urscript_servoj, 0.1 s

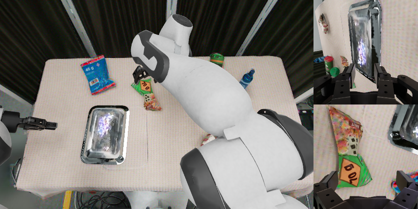R joints 33 41 -14 -88 39 122 112, 617 91 109, -15 36 -92, -36 85 39, 85. L joints 16 28 32 -120 -51 91 -148, 395 442 118, 10 -83 -55, 3 56 -83, 30. Camera 182 29 879, 39 1 -92, 5 -100 1
servoj([0.5820, 0.7205, -0.2363, -1.5381, 0.6767, 2.1312, 1.9622]) # right
rq_move(0) # right
servoj([0.2842, 0.4964, 0.5551, -2.1026, -0.8852, 1.5845, -2.5905]) # left
rq_move(166) # left

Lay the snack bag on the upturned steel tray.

servoj([0.5763, 0.7255, -0.2411, -1.5281, 0.6750, 2.1213, 1.9642]) # right
servoj([0.2811, 0.4904, 0.5582, -2.1075, -0.8780, 1.5855, -2.5907]) # left
rq_move(164) # left
